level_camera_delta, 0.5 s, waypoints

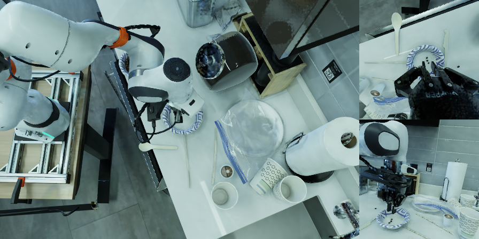R -11 995 341, -1 100 0, -7 0 100, 26. Camera 1071, 0 95 30, 100 0 0

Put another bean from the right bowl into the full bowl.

R492551502500500500501
